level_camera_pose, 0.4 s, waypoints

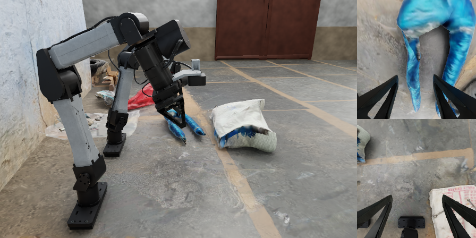R 5 238 664, 45 89 2, 2 1 -100, 98. L -36 480 1363, -1 100 0, 97 1 26, 69. Camera 554, 0 35 94, 100 0 0
R501559416545589502502501400098 L491620591499600500597501526069

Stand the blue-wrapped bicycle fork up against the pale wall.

L488632592499600500596501527068
